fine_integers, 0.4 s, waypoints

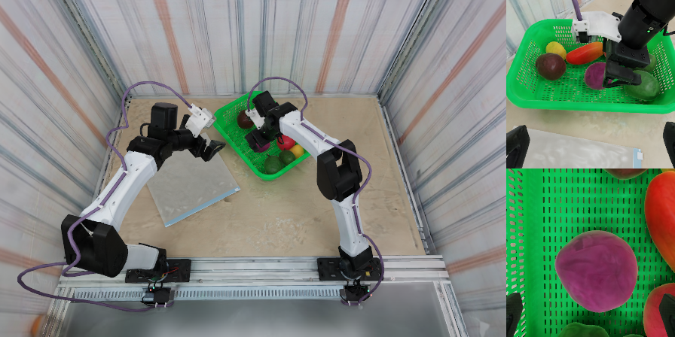R 448 -32 96, 31 21 -93, 60 -80 2, 95. L 356 125 248, 53 -63 -56, -76 -65 0, 96. Camera -165 3 956, 49 0 -87, -1 -100 0
44752,-3225,9567,-28335,-9553,-5593,9545,35567,12527,24824,22483,-10408,11874,9580

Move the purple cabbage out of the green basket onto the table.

46605,-2484,3932,-28338,-9753,-6297,9576,35567,12528,24824,22483,-10408,11874,9580
